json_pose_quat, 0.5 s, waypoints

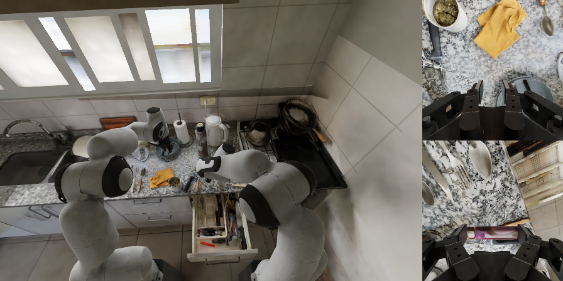R 497 -12 304, 10 31 -95, -93 38 3, 74. L 637 266 389, 0 0 -100, 34 94 0, 29. Camera -67 -49 1268, 67 3 -75, 1 -100 -3
{"right": {"position": [0.497, -0.012, 0.304], "rotation": [0.129, -0.548, 0.820, 0.102], "gripper": 0.074}, "left": {"position": [0.637, 0.266, 0.389], "rotation": [0.001, 0.175, 0.985, 0.001], "gripper": 0.029}}

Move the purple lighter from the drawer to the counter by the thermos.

{"right": {"position": [0.631, 0.003, 0.286], "rotation": [0.151, -0.275, 0.949, 0.042], "gripper": 0.034}, "left": {"position": [0.637, 0.265, 0.389]}}
